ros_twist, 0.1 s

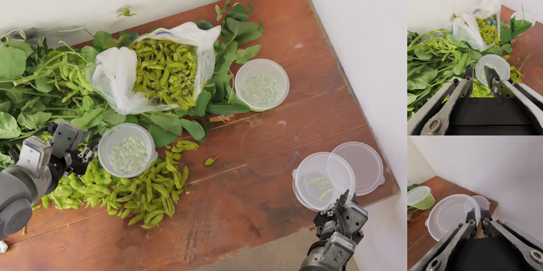R 332 -289 119, 71 -41 -57, -50 -87 0, 13. L 453 222 142, 60 -35 -72, -50 -87 0, 25. Camera 103 6 1284, 29 -1 -96, -2 -100 0

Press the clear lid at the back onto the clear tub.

right_twist: {linear: {x: 0.012, y: 0.004, z: -0.058}, angular: {x: 0.00, y: 0.00, z: 0.00}}
right_gripper: {position: 0.003}
left_twist: {linear: {x: 0.000, y: 0.000, z: 0.000}, angular: {x: 0.00, y: 0.00, z: 0.00}}
left_gripper: {position: 0.025}
